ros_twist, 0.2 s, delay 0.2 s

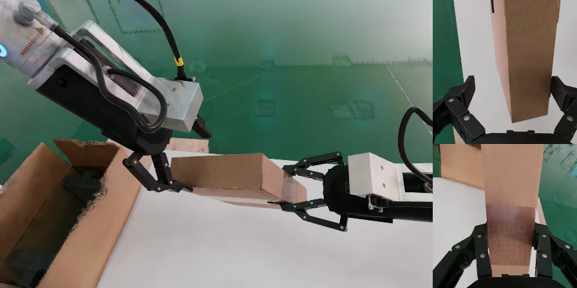R 438 24 333, 8 92 -39, 94 6 34, 46. L 427 153 395, 17 -43 -88, -97 7 -22, 94. Camera 229 39 700, 61 24 -76, 25 -96 -11

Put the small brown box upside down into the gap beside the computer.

right_twist: {linear: {x: 0.001, y: -0.001, z: 0.000}, angular: {x: 0.14, y: 1.93, z: -0.79}}
right_gripper: {position: 0.003}
left_twist: {linear: {x: -0.038, y: 0.016, z: 0.036}, angular: {x: -0.55, y: -0.12, z: -0.05}}
left_gripper: {position: 0.094}
